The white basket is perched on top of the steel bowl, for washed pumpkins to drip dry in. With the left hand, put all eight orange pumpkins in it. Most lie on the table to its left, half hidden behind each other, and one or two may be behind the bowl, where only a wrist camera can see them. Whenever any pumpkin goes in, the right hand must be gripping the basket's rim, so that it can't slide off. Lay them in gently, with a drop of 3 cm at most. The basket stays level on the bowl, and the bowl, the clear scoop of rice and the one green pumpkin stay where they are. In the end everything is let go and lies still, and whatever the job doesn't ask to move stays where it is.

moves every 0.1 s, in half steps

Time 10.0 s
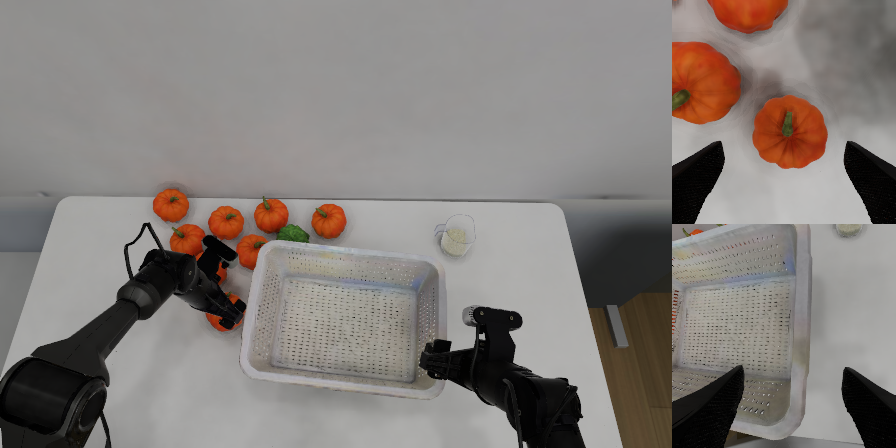C560 R547697306478583551595530492071 L447735341514598512581496442100

R491564514 L507560500497502502500
R493558518497504500500 L511552502
R493556518 L514550502498504501500
R492546513 L511540502
R493528508 L508522501
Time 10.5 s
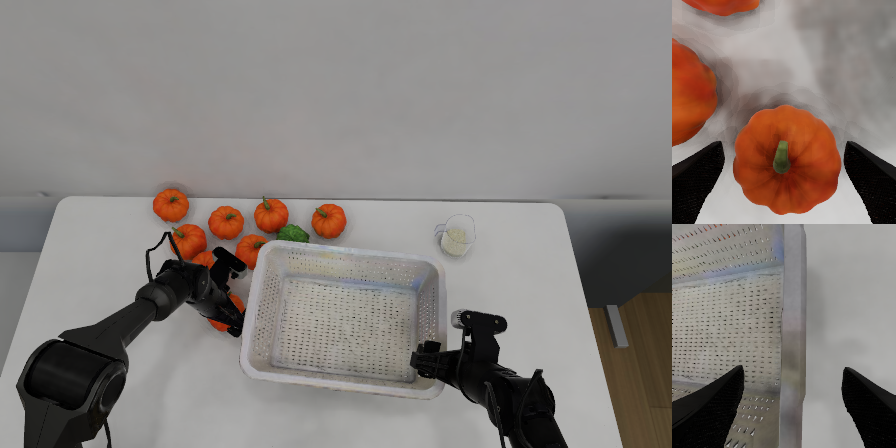C560 R546707309480583551595529489071 L449746341512599510581496441100

R494514505 L503508500
R494508502
R494508499
R494508499
R494508499
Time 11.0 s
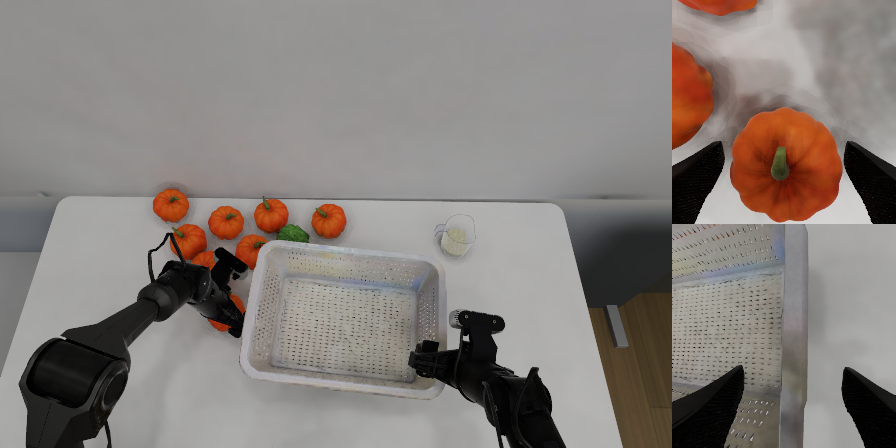C560 R546708309480584551595529490071 L449747341512599511581496441100

R497506500497500500460 L502498499500500500460
R500504500500500500460 L502498499500500500460
R500502500500500500460 L502500499500500500460
R500500500500500500464 L502500499500500500460
R500500500500500500477 L500500500500500500460
